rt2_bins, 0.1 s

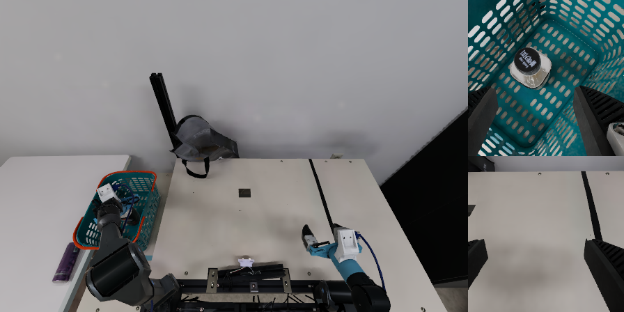R 184 -264 315, 88 8 -47, 7 -100 -4, 95. L 296 530 235, 42 35 -84, 63 -77 -1, 71. Camera -61 52 1014, 64 0 -77, 0 -100 0

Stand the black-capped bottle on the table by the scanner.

0 128 128 128 128 128 128 0 129 130 126 128 128 129 68
